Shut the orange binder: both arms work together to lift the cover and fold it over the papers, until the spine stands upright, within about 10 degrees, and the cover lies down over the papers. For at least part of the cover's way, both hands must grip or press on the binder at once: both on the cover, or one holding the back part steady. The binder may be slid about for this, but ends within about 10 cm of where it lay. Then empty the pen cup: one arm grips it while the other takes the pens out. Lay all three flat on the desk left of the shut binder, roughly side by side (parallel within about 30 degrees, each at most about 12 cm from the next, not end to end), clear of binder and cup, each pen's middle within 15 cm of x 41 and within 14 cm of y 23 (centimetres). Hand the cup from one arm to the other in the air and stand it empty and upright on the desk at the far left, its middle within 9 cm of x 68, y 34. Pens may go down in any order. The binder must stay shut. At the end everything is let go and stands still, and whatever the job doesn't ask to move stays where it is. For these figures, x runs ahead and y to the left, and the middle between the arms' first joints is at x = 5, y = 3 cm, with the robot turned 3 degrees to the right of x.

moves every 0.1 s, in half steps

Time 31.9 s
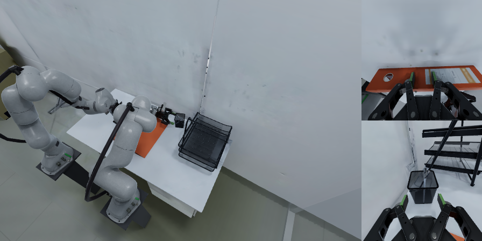C554 R492793468592537485484500401087e441686391 L390800460531594483548500588054e314653421

R529518492 L544516501
R531520494 L498508525
R523516494 L482508534
R522516496 L462492545506500507494
R522516496 L448474547505502513494
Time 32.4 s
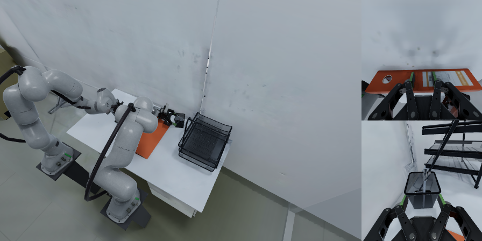C554 R497795467592537485484500401087e443687390 L392800462531594484546500589051e314653421

R522514496 L443466542504504515494
R516514498 L442448540504500524495
R510510499 L444436539506498531500
R506508500 L451436535507498533500
R502508501500500500460 L456432538507498535500
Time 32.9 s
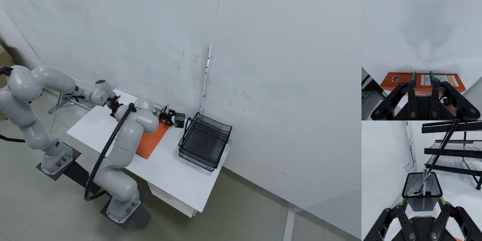C554 R499796466592537485484500401087e444688390 L380790470516598486545506589043e307649418

R502506501500500500460 L462430543510498537500
R502506501500500500460 L467436548510498537500
R502506501500500500460 L468436554510496537492
R502506501500500500460 L468434558510496539492
R502506501500500500460 L470438559510498537492
